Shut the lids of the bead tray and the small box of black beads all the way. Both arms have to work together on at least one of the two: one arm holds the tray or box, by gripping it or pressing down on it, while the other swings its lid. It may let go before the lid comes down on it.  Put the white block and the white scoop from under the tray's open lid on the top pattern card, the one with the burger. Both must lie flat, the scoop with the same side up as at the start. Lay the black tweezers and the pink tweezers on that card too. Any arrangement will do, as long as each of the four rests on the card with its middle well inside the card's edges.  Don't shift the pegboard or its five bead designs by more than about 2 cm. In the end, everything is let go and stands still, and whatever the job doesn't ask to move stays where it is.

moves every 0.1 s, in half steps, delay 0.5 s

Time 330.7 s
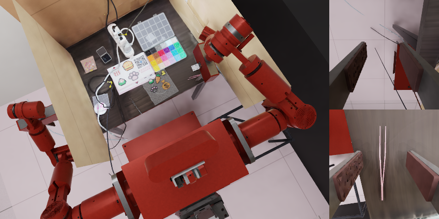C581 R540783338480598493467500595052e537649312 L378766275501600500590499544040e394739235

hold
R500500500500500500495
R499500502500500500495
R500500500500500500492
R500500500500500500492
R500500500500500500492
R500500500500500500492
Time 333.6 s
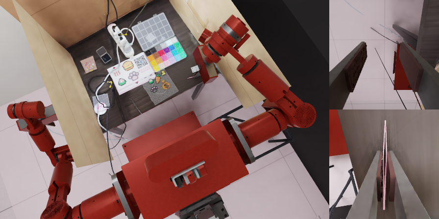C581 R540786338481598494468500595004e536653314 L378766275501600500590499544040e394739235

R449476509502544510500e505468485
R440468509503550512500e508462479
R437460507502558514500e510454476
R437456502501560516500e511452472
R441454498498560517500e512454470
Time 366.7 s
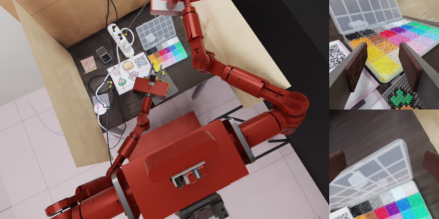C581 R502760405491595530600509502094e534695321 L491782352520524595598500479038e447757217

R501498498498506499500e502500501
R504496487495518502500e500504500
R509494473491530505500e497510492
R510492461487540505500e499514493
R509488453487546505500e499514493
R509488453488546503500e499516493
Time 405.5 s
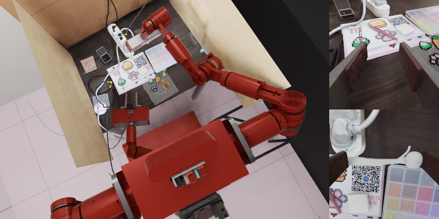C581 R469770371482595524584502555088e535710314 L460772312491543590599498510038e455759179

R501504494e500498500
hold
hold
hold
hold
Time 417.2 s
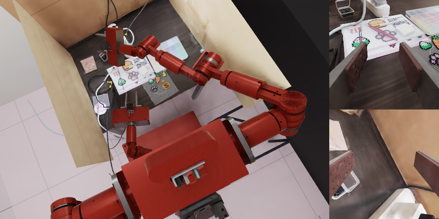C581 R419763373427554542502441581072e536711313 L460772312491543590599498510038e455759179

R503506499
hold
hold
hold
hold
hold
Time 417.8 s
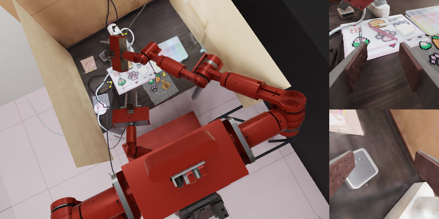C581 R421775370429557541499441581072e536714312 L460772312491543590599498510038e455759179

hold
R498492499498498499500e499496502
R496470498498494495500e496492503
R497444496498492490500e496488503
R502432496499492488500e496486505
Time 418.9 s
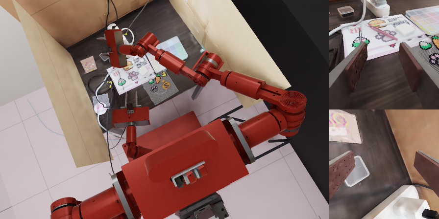C581 R422763369431563536489442581072e536712313 L460772312491543590599498510038e455759179

hold
hold
hold
hold
hold
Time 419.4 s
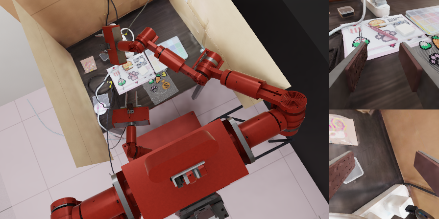C581 R422758369432564536487442580072e536710313 L460772312491543590599498510038e455759179

hold
hold
hold
hold
hold
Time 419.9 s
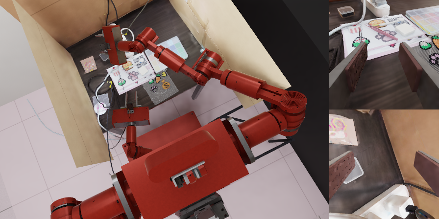C581 R422758369432564536487442580072e536710313 L460772312491543590599498510038e455759179

hold
hold
hold
hold
hold
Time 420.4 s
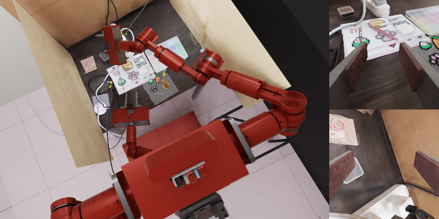C581 R422758369432564536487442580072e536710313 L460772312491543590599498510038e455759179

done
